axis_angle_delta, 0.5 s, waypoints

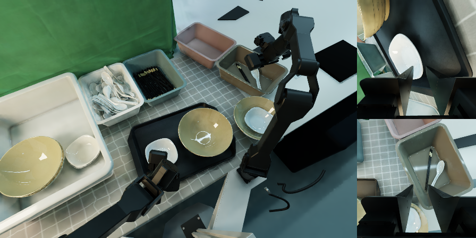R 328 -566 188, 36 -4 -93, -11 -99 0, 31. L 180 4 46, 53 -31 -79, -61 51 -61, 26. Camera -27 27 745, 44 -25 -86, -49 -87 0

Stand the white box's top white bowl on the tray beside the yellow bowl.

right position: 0.0 0.0 0.0; rotation: 0.23 -0.75 0.62 0.1; gripper: 3.2
left position: -1.7 1.2 2.9; rotation: -0.38 0.66 -0.65 0.9; gripper: 2.6
